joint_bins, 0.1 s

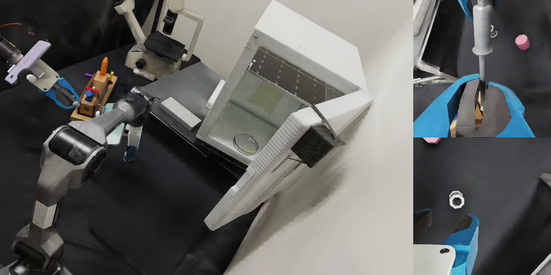R joints 12 103 -88 7 65 19, 428 -189 85, 27 14 -95, 79 54 30, 52. L joints 0 85 -62 -59 57 -96, 377 46 147, 40 -73 -56, -83 -3 -56, 5. Camera -174 -509 867, 74 13 -66, 47 -80 37

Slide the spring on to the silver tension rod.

128 128 128 128 128 128 90 128 128 128 128 128 128 0
